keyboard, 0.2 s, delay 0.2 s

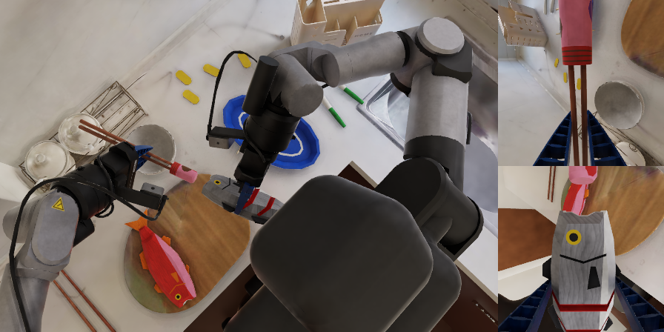R -9 834 107, -30 72 -62, 29 69 66, 77. L -224 844 208, 43 71 56, -31 70 -65, 17. Camera 1240, 0 98 21, 100 0 0

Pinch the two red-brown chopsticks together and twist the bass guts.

R> d21 f24 w25 i12 q3 l4 x41 L> x7
